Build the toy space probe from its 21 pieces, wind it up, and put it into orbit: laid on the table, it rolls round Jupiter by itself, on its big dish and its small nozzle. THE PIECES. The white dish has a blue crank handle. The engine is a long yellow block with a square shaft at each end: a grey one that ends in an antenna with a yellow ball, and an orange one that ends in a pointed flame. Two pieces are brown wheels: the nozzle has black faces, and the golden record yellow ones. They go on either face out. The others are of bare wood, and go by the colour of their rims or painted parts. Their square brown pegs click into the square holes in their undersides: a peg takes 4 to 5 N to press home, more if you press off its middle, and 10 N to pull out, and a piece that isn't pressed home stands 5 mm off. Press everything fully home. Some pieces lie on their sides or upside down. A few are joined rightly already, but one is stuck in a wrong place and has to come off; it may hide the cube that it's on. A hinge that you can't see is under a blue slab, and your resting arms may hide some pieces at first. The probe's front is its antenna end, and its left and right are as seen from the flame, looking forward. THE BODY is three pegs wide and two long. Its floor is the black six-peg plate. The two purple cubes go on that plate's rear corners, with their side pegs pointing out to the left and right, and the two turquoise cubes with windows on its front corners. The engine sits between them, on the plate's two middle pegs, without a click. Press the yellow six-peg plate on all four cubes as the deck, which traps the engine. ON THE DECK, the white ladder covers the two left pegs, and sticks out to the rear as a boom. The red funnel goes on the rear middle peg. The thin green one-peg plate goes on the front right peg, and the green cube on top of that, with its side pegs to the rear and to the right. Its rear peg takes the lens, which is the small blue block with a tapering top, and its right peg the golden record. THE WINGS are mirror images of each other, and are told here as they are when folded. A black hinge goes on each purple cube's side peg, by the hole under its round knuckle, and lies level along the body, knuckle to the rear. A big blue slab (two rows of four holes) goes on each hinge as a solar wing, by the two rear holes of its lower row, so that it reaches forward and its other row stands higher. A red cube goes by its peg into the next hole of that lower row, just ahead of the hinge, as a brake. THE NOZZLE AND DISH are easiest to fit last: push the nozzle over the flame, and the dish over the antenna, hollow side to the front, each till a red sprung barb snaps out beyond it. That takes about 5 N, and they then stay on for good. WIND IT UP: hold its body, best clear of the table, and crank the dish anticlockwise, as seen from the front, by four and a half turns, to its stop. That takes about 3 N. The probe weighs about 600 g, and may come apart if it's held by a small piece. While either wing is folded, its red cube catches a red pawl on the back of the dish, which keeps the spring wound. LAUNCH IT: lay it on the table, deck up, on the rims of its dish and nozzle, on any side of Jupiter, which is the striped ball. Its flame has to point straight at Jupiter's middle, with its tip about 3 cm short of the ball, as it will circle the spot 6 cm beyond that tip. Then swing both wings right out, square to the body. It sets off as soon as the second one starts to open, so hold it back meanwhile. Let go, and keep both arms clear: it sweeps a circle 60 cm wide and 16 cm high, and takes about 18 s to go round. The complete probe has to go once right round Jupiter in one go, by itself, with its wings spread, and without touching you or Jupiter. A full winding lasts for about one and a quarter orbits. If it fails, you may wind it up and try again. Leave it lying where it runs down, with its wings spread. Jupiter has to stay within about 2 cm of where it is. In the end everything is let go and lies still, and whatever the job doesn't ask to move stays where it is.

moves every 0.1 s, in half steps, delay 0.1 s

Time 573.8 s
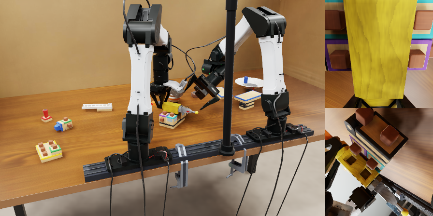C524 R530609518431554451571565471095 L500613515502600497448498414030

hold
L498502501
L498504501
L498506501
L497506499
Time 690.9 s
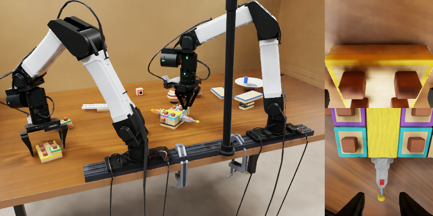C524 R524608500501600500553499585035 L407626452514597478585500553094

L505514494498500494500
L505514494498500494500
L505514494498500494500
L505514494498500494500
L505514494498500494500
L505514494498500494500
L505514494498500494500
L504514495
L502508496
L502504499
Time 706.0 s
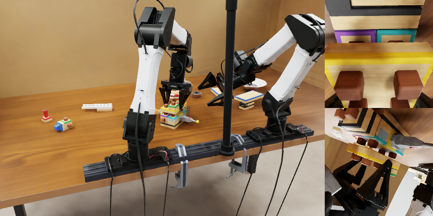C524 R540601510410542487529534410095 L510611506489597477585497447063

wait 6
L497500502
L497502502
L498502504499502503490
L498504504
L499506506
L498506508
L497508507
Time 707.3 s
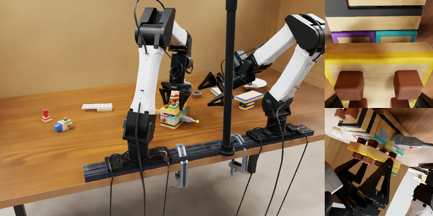C524 R540601510410542487529534410095 L510612506489597476585496447063

L498510504498500504490
L498512504
L497514507
L496514505
L496514505
L498514504
L498514504
L496514505
L496514505
L496514505
L498514504
L498514504
L496514505
L496514505
L496514505
L498514504
L497510507502500503490
L497506509505500504490
L493506507503500505490
L489506505504500507490
L492508510503500505490
L493508514506500505490
L489510512504500507490
L485510510503500508490
L488512511504500507490
L495512511
L499506506501502502490
L503504501500502500490
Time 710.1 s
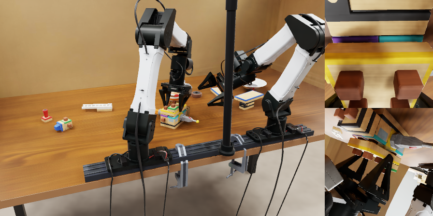C524 R540601510410542487529534410095 L510613507488597477585498447063

L505504497497500499490
L503504498
L500504500
L500504500
L500504500
L500506500
L500504500
L500504500
L500504500
L500506500
L500506500
L500504500
L500504500
L500504500
L502506499
L502508499
L503524498
L503542498494500502490
L504558495491500501490
L504574492489500502490
L505586489487500502490
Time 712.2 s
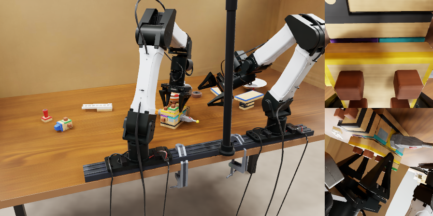C524 R540601510410542487529534410095 L510614507488596476585497447063

L504594488485500503490
L505590489487500502490
L506586491488500501490
L506586491488500501490
L505586489488500501490
L504560492490500500490
L504534495494500499490
L503510498497500499490
L499492496497500499490
L501494497
L502496499
L503496501
L503496501
L503496501
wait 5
L503496501
hold
hold
hold
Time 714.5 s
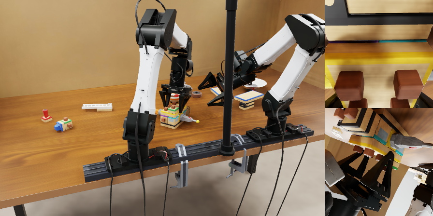C524 R540601510410542487529534410095 L510615507488596477585498447063

hold
hold
hold
hold
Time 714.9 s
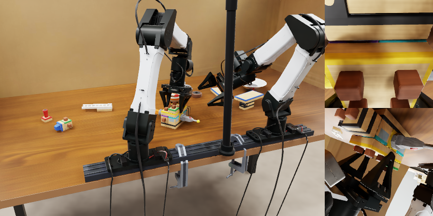C524 R540601510410542487529534410095 L510615506489596476585497447063

L499498503503500501514
L499498503503500501508
L498498504503500501506
L498498504
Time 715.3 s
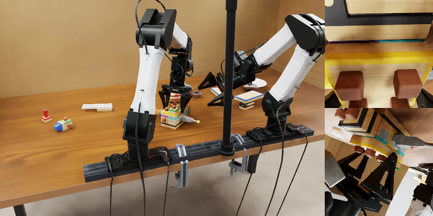C524 R540601510410542487529534410095 L511615506489596476585496447072

L498498504
L496498505
L495498503
L495500503
L497500502
L497500502
L495500503
L495500503
L495500503
L497500502
L497500502
L497500502
L495500503
L495500503
L495500503
L497500502
L497496502
L498492504
L497482507
L500470510
L501460516
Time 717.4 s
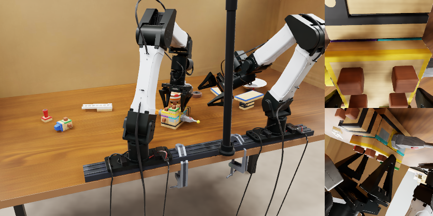C524 R540601510410542487529534410095 L511613507489596475585496447071

L502452521504496502500
L496454527507488503500
L490462531508482502500
L481472537509470503494
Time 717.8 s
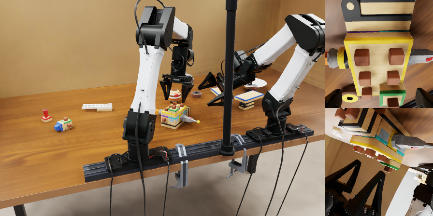C524 R540601510410542487529534410095 L512605509490597477585496447071

L469478543511460505494
L461488546511452505500
L457494544509448506500
L454498543508446504500
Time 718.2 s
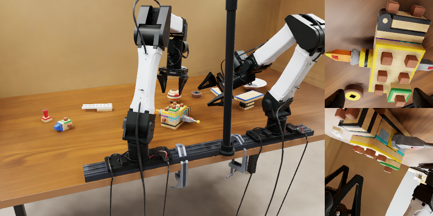C524 R540601510410542487529534410095 L508600517494598483593499464066

L453500541508444504500
L450502541508444504500
L450502541508444504500
L450504541508444504500
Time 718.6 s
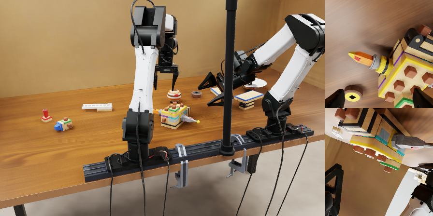C524 R540601510410542487529534410095 L501599523497599486599502489066

L449506539508444504500
L447506539508442504500
L445508540507442503500
L444508538507442503500
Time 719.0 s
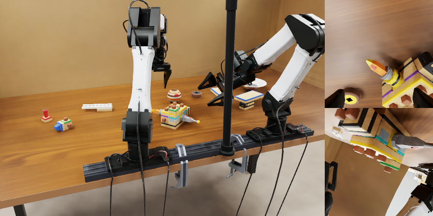C524 R540601510410542487529534410095 L493598528498599489599503516066

L443510537507442503500
L442510535507444503500
L440510533507444503500
L436512531506442501500
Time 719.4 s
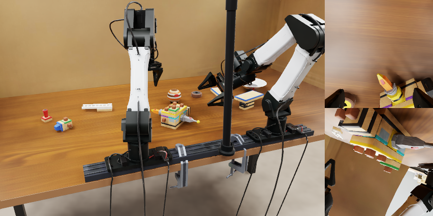C524 R540601510410542487529534410095 L484599533500600492591503542066

L437512528506442501500
L434514528504442502500
L435514525504442502500
L433516522504442502500
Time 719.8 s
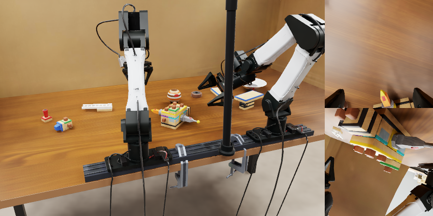C524 R540601510410542487529534410095 L474600537501600495576503565066

L431516520506442501500
L429518520506442501500
L429518517504442502500
L427522513503442501500
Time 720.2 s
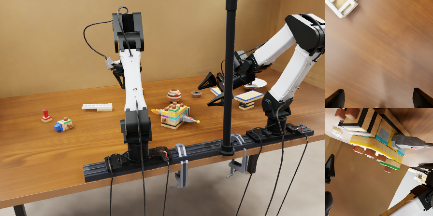C524 R540601510410542487529534410095 L463602540501600498555501583066

L426524512503442501500
L425526507503442501500
L428528505501444502500
L449522503500458500500
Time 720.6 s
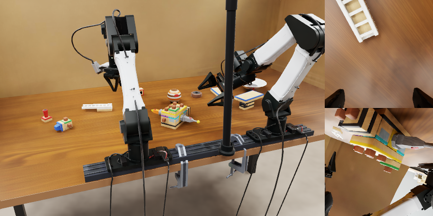C524 R540601510410542487529534410095 L452604541501600500530500595066

L456522503500464500500
L461522503500468500500
L460524501500468500500
L464522500500474500500
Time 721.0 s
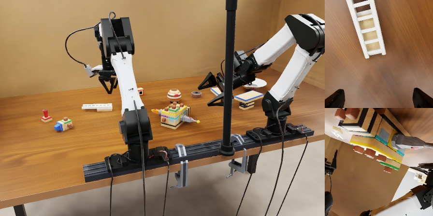C524 R540601510410542487529534410095 L446607541502600500514500599066

L468520500500476500500
L474518501498480501500
L476520500498482501500
L476520500498482501500
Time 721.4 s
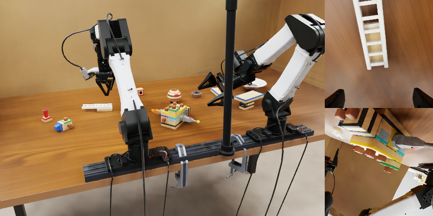C524 R540601510410542487529534410095 L442609541502600500505500600066

L477518499498484501500
L477518499498484501500
L478518500500486500500
L481514501500488500500
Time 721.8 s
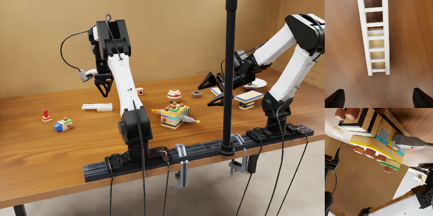C524 R540601510410542487529534410095 L441610540503600499500501600066

L486512500500490500500
L488512501498492501500
L491512501498494501500
L491512501498494501500
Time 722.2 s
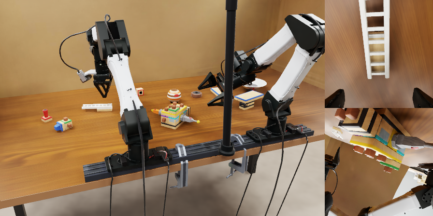C524 R540601510410542487529534410095 L440610540503600499497501600066

L490510500
L490510500
L490510500
L492510498
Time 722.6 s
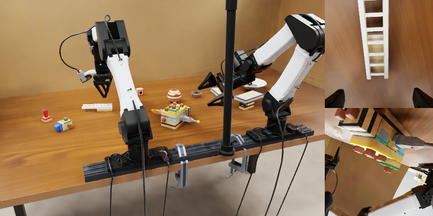C524 R540601510410542487529534410095 L439611540503600500497500600066

L492510498
L492510498
L492510498
L492510498
L487510499499494503500
L483510497499494506500
L469510494497496514500
L457510490495496521500
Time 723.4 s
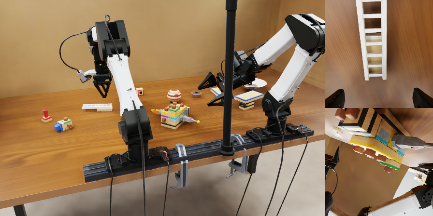C524 R540601510410542487529534410095 L439611541502600501496499600066

L448510484494494526500
L446510481492494527500
L450510476491494526500
L460506477490496521500
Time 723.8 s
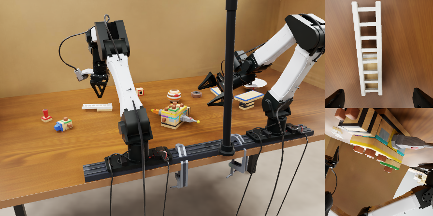C524 R540601510410542487529534410095 L433611542492600501495498600066

L465504478491496518500
L468502481492496517500
L468502481492496517500
L468502481494496516500
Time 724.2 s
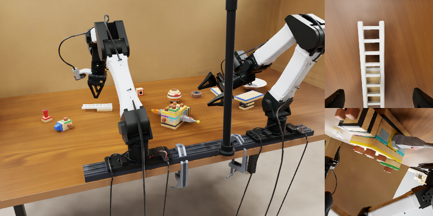C524 R540601510410542487529534410095 L429611541485599499494500600066

L472502480495496513500
L477502480493496512500
L478500481493496512500
L482500484495496511500
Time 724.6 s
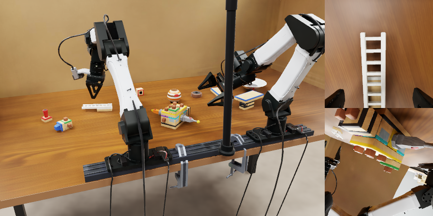C524 R540601510410542487529534410095 L427612540480598498494501600066

L484500484496496508500
L487500485496498508500
L487500485495498506500
L489500483495498506500
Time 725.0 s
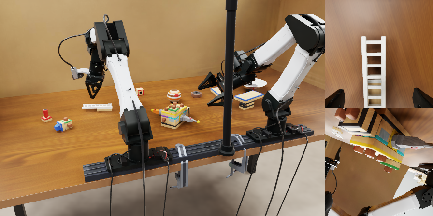C524 R540601510410542487529534410095 L426612540479598498493501600066

L490500485496496505500
L490500485496496505500
L490500485496498505500
L490500485496498505500
L490500485496498505500
L490500485496496505500
L490500485496496505500
L489498488498498504500
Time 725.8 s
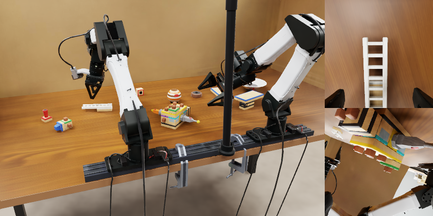C524 R540601510410542487529534410095 L426612540478598497493502600066

L492498488
L493498490
L494496492
L494496492
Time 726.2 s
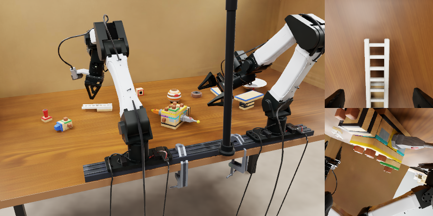C524 R540601510410542487529534410095 L425612539478597496493502600066

L494496492
L494496492
L494496492
L494496492
L494496492
L494496492
L494496492
L493498493
L492500491
L490506492
L489514491
L486522490
L485532488
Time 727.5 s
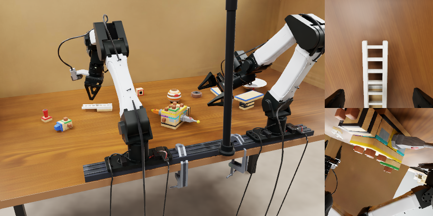C524 R540601510410542487529534410095 L425613540477597498493501600066

L484540487
L485544486
L490538485494502502500
L493538486494502502500
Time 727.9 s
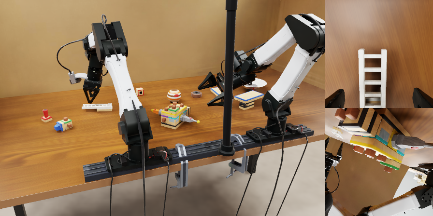C524 R540601510410542487529534410095 L423617540477597499492499600066

L493538486493502500500
L492536484491502501500
L492534484491502501500
L493536483491500501500
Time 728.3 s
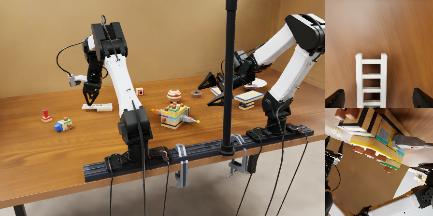C524 R540601510410542487529534410095 L422619540476597500492498600066

L493538486493500500500
L493536486493500500500
L493534483491500501500
L496532483490502500500
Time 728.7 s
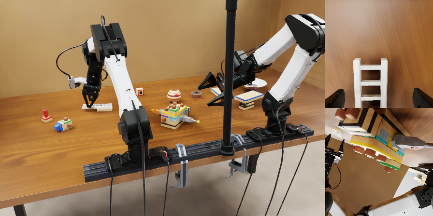C524 R540601510410542487529534410095 L421622540476597500492498600066

L497528485491502501500
L497524485493502500500
L497522485493502500500
L497520485493500500500
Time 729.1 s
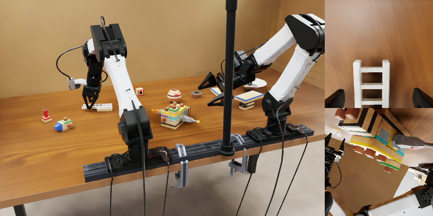C524 R540601510410542487529534410095 L421623540476597499492499600066

L495518486493500500500
L495518486493500500500
L497518488493500500500
L497518488493500500500
L497518488493500500500
L497516488494500502500
L497516488
L497514488
L498514489
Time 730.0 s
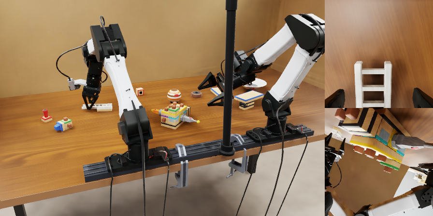C524 R540601510410542487529534410095 L421624540476597499492499600066

L498514489
L498514489
L498514489
L498514489
L498514489
L500510493
L499506496
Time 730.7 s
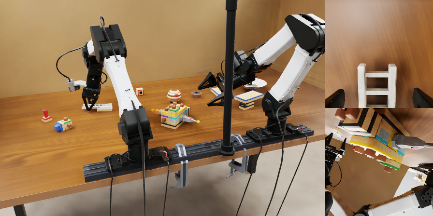C524 R540601510410542487529534410095 L421625539476597497492501600066

L501504497
L501504497
L501506497
L501506497
L501506497
L499504498
L499504498
L499504498
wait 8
L502500499500500500460
L500500500500500500460
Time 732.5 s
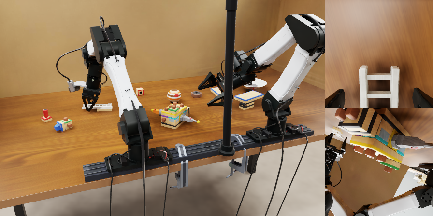C524 R540601510410542487529534410095 L421626538476597496492502600056

L500500500500500500460
L500498500500500500469
L500498500500500500469
L500498500500500500469
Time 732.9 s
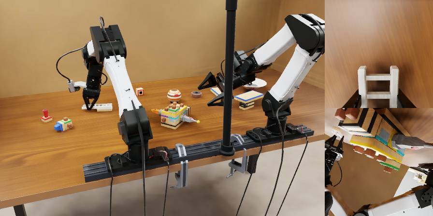C524 R540601510410542487529534410095 L421626538476597496492502600031

L500494500
L500490500
L501476502500502500490
L501464504502504499490
L507448510502512499490
L510432522506518501490
L521424531508528502490
L532420536510538500490
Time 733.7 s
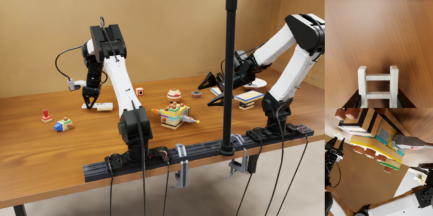C524 R540601510410542487529534410095 L422624536477597493497507600031

L544416540511546498490
L555408545513554498490
L559408547515556497490
L563414542514558495490
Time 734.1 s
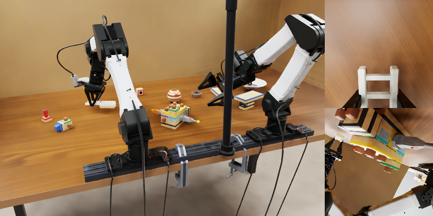C524 R540601510410542487529534410095 L426620538478597495518509598031

L564424534511558495490
L567432527507558493490
L570438520505560494490
L570440518504560492490
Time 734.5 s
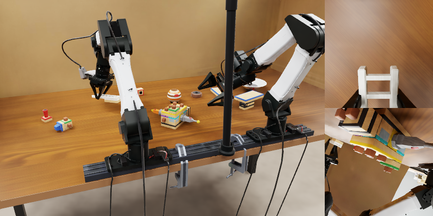C524 R540601510410542487529534410095 L433614542480598501543508590031

L572442517505560494490
L572442514505558494490
L573442511505558494490
L573442511505560494490
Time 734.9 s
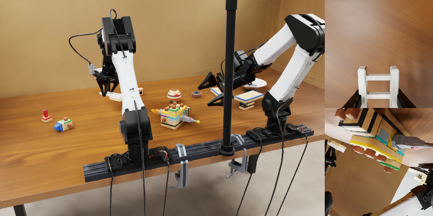C524 R540601510410542487529534410095 L441612543483598504566509574031

L573446508505560494490
L572446507505560494490
L573448504504558492490
L573446504507558493490
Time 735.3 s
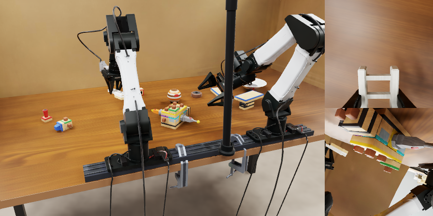C524 R540601510410542487529534410095 L448610543486599505584509553031

L572448502507558493490
L573448501507560493490
L573448501507560493490
L574450498506560491490
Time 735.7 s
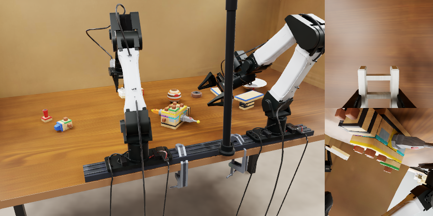C524 R540601510410542487529534410095 L456608543489599507596508528031

L558454499507544493490
L554454497509540492490
L553454496509538492490
L554454497510538493490
